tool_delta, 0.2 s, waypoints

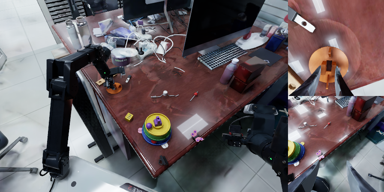R 314 445 240, 9 65 76, 99 0 -12, 57. L -177 632 629, 25 97 5, 18 0 -98, 32. Camera 654, 0 75 66, 100 0 0

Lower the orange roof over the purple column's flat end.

R500500500500500500501 L500500500500500500468
